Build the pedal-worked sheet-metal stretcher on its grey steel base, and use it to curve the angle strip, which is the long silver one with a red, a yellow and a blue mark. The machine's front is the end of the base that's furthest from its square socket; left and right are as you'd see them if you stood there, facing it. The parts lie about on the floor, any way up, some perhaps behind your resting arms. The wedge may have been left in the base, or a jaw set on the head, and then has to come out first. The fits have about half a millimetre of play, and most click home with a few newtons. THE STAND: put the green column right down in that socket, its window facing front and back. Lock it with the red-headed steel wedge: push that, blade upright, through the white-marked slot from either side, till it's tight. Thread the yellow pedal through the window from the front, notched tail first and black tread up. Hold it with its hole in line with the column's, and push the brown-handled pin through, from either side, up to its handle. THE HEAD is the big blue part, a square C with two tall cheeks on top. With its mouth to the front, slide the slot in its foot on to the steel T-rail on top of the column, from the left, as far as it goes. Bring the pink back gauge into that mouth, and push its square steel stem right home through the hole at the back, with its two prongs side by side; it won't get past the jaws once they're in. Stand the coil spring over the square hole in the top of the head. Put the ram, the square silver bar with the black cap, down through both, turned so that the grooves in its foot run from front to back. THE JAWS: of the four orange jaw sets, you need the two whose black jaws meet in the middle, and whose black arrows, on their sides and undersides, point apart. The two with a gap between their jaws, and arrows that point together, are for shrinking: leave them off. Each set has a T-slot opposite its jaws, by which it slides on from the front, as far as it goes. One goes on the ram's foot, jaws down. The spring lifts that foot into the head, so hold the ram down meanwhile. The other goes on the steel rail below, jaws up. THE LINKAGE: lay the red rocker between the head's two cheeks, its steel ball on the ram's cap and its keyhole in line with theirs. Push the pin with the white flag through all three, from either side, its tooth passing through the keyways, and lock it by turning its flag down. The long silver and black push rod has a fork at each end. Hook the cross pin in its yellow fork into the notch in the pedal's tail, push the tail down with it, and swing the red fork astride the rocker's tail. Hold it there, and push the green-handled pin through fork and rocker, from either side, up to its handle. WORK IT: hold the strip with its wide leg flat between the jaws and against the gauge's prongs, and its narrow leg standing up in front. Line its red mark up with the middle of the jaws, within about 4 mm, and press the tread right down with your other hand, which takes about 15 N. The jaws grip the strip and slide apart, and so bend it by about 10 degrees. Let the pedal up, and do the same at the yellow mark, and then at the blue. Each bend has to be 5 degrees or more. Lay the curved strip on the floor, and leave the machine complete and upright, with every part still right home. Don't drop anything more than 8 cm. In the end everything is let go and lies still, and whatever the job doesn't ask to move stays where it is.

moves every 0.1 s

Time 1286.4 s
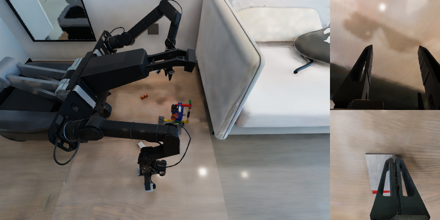C552 R476742323500600509400501490005 L507700478500600500456500590051

R500500500500500500520
R500500500500500500515
hold
hold
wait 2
R500494499
